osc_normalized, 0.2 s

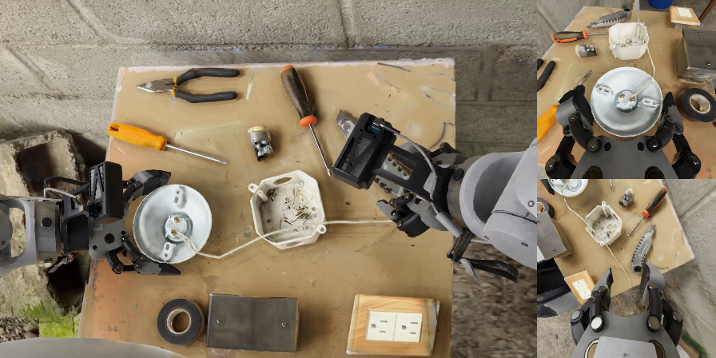R 357 -148 125, 28 57 -77, 91 -42 2, 50. L 323 138 30, 20 -89 -40, -98 -22 0, 115. Camera 106 -192 956, 29 22 -93, 9 -98 -20

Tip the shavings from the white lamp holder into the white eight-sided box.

[-0.037, 0.068, -0.078, -0.091, 0.023, 0.180, 0.38, -0.002, 0.000, 0.000, 0.000, 0.000, 0.000, -0.80]
